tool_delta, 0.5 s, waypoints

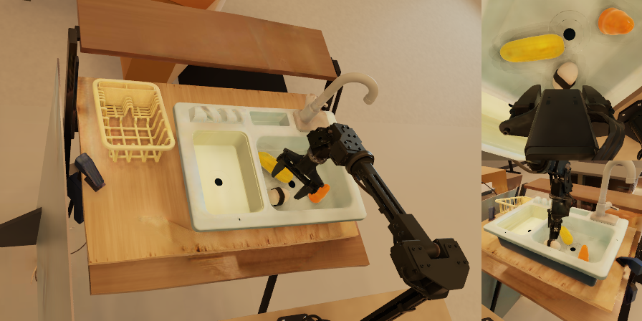R 417 713 409, -7 99 -14, 77 -4 -63, 55. Camera 780, 35 80 49, 92 -40 0

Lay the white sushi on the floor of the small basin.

R500505508501500501501
